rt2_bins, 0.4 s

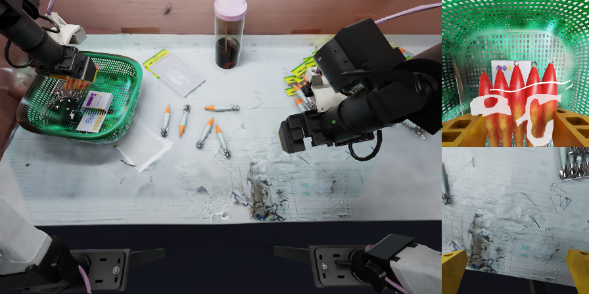R 246 -191 164, 25 5 -97, 19 -98 -1, 94. L 442 357 127, 19 -1 -98, -13 -99 -1, 54. Camera 53 0 550, 41 -1 -91, -2 -100 0

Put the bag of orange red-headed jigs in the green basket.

0 128 128 128 128 128 128 0 131 131 99 128 128 128 218
